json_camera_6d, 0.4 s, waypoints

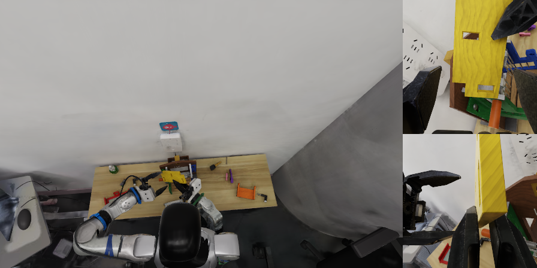R -112 205 933, -76 -60 26, 56 -38 74, 8. L -168 202 925, 74 -40 54, 32 92 24, 63. Camera 1205, 2 -43 -90
{"right": {"position": [-0.112, 0.205, 0.933], "rotation": [0.338, -0.705, -0.624, 0.558, -0.384, 0.736], "gripper": 0.008}, "left": {"position": [-0.168, 0.202, 0.925], "rotation": [0.594, 0.002, -0.805, 0.318, 0.918, 0.237], "gripper": 0.063}}

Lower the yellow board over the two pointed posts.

{"right": {"position": [-0.072, 0.261, 0.965], "rotation": [0.381, -0.872, -0.308, 0.358, -0.168, 0.918], "gripper": 0.000}, "left": {"position": [-0.174, 0.275, 0.939], "rotation": [0.375, -0.077, -0.924, 0.408, 0.909, 0.090], "gripper": 0.064}}
